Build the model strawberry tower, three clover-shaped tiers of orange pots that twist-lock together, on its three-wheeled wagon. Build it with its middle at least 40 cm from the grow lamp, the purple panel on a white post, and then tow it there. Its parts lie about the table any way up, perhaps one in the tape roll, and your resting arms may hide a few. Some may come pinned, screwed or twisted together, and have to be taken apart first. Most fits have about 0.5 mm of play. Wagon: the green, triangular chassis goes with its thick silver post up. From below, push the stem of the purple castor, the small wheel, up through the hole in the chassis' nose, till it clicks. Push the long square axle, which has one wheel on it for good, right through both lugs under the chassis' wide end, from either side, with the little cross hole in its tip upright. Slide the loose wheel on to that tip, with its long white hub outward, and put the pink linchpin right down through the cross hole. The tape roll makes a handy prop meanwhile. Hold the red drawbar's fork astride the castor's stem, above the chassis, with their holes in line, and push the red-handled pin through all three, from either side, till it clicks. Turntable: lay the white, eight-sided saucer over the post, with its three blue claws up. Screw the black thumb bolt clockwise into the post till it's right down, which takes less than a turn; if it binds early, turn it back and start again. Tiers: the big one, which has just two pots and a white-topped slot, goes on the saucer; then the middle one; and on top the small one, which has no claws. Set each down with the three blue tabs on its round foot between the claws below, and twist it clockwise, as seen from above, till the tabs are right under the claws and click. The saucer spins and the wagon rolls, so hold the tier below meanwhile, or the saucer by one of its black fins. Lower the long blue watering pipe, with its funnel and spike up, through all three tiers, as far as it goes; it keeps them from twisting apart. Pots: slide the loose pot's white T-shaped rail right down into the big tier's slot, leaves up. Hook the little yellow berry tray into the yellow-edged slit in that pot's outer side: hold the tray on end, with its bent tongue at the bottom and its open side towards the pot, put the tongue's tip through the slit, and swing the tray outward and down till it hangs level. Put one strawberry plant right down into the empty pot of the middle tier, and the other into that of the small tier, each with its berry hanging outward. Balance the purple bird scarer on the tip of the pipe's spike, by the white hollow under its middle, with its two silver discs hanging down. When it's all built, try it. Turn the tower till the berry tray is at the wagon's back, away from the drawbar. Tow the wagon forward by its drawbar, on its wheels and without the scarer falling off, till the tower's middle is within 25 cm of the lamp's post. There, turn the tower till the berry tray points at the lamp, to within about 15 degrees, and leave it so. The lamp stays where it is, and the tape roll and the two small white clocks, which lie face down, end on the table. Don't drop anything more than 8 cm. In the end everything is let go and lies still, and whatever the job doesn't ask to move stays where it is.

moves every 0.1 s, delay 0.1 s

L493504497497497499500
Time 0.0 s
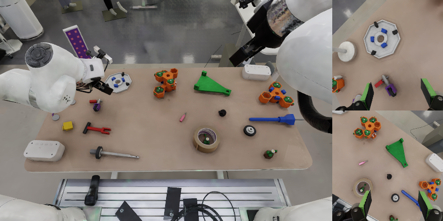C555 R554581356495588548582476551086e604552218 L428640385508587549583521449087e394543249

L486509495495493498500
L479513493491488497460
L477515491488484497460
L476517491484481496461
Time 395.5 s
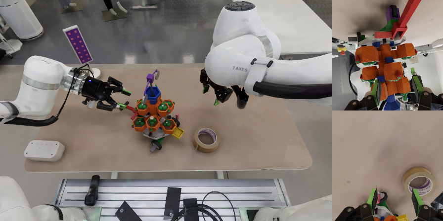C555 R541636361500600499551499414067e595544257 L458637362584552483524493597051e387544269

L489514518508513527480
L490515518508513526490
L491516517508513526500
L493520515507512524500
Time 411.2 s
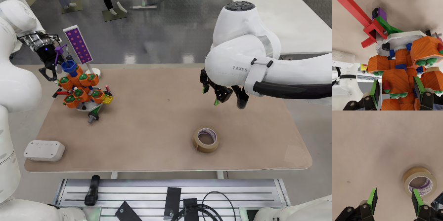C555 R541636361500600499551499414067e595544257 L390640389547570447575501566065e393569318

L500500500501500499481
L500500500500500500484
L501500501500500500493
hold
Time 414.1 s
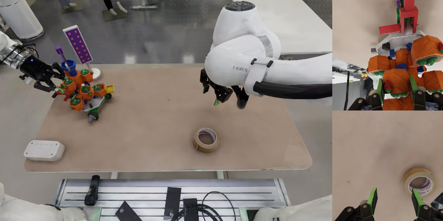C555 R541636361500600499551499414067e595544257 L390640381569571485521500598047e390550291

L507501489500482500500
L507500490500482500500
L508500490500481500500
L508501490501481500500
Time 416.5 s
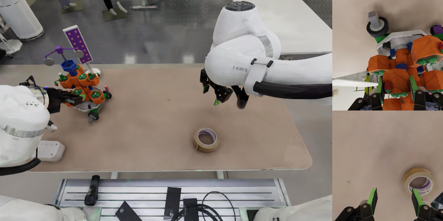C555 R541636361500600499551499414067e595544257 L405640372526571565407501536047e389548230

L504501499501494501500
L503501499500495501500
L503500500500496501500e514500500
L503500500500497501500e515500499
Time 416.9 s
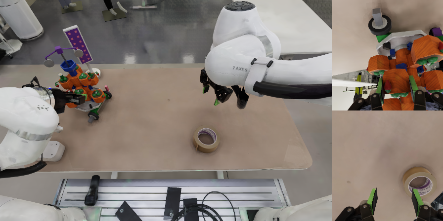C555 R541636361500600499551499414067e595544257 L406640373520571568404500528047e392547230

L502500500500498500500
hold
hold
hold
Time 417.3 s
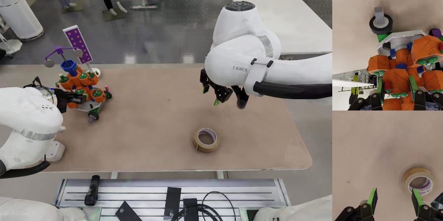C555 R541636361500600499551499414067e595544257 L407640373518571568403501525047e395547230

hold
hold
hold
hold
L500500499500500500516
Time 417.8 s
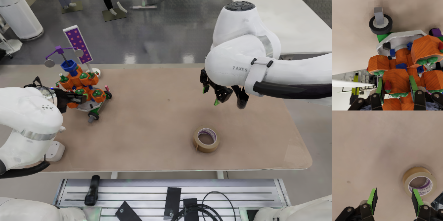C555 R541636361500600499551499414067e595544257 L407640373518571568403500526047e395547230

L500500499500500500516
L500500499500500500514
L500502499500500500505
hold
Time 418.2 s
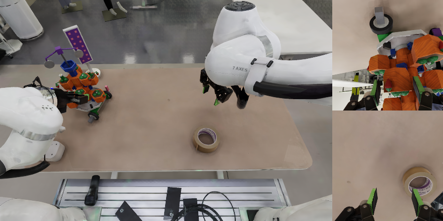C555 R541636361500600499551499414067e595544257 L407640372519571568403500526063e395547230

hold
hold
hold
hold
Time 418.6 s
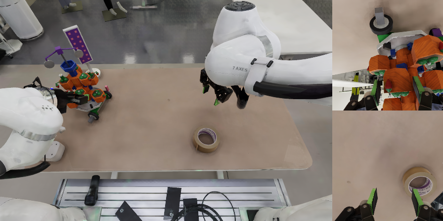C555 R541636361500600499551499414067e595544257 L407640372519571568403500526063e394547230

hold
hold
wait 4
L498493493
L496486487
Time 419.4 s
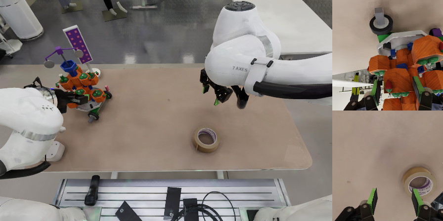C555 R541636361500600499551499414067e595544257 L407639372519571568403500526063e396549226

L494480479
L494480476
L496479478e534534455
L495479480e533535462
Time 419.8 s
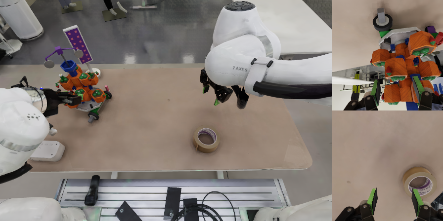C555 R541636361500600499551499414067e595544257 L405630364519570569404501527063e404558212

L495484485
L496488488
L499495493
L499496493
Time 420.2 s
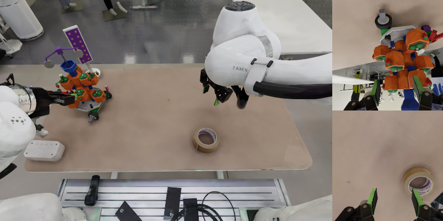C555 R541636361500600499551499414067e595544257 L404626362520571568404501526063e411565204

L500500500500500500500
L500500500
L502509503
L500509502
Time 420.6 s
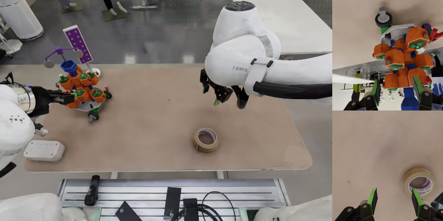C555 R541636361500600499551499414067e595544257 L404626362520571568404502527063e410564205

L500503502e498497502
hold
hold
L499501498
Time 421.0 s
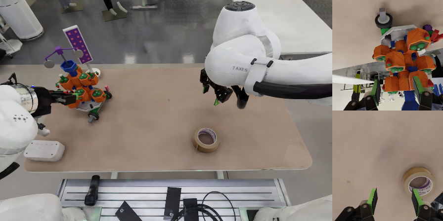C555 R541636361500600499551499414067e595544257 L404627363520571568404501527063e410563206

L499501498
L491500494497501500500
L483498490495503499500
L474496489492504498500
L473495490491505498500
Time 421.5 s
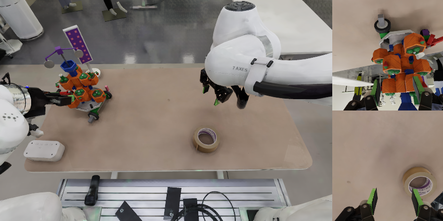C555 R541636361500600499551499414067e595544257 L398626359523574563405505530063e411563207

L471496493491505498500
L471496496491505497500
L471497499491505497500e498479530
L470497501491505498500e495478534
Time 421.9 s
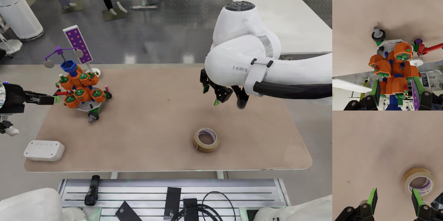C555 R541636361500600499551499414067e595544257 L387625357530581551407512535063e412557214

L468496503492505498500
L470497504492504498500
L482498504495503499500
L486498504
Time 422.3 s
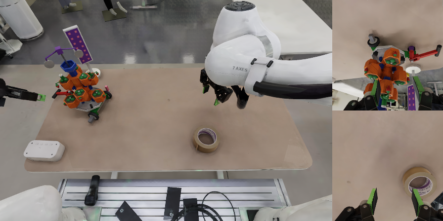C555 R541636361500600499551499414067e595544257 L376624359534585541409518538063e408550225

L486499504
L482499504
L485500505
L491499503
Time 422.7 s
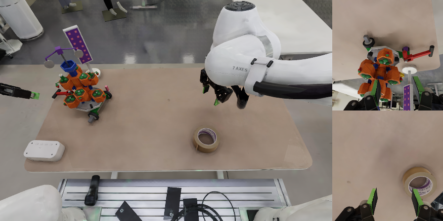C555 R541636361500600499551499414067e595544257 L370624361534585541409518539063e406548230

L492500502
L493500503
L492500503
L492500503
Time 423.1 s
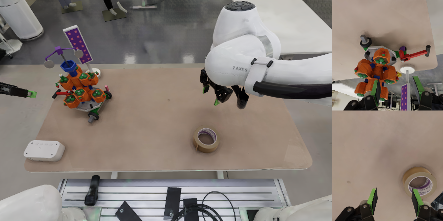C555 R541636361500600499551499414067e595544257 L368623362534585541409518539063e405547232

L492500502
L495500502
L497500501
hold
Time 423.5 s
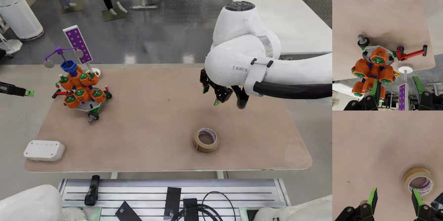C555 R541636361500600499551499414067e595544257 L366623363534585541409518539063e404546234

hold
hold
hold
hold
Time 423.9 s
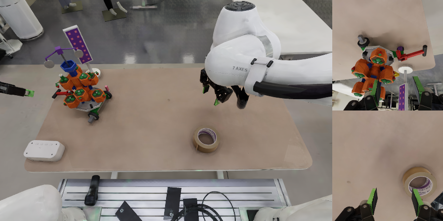C555 R541636361500600499551499414067e595544257 L366623363534585541409518539063e404546234

hold
hold
hold
hold
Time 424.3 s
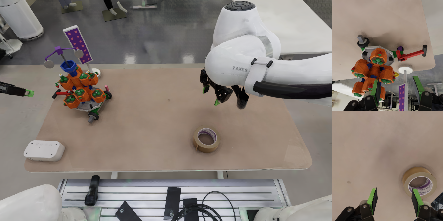C555 R541636361500600499551499414067e595544257 L366623363534585541409518539063e404546234

hold
hold
hold
hold
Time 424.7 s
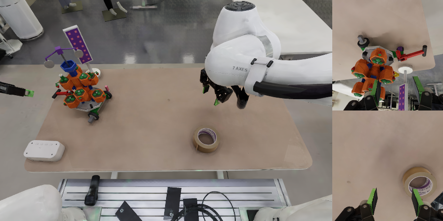C555 R541636361500600499551499414067e595544257 L366623363534585541409518539063e404546234

done
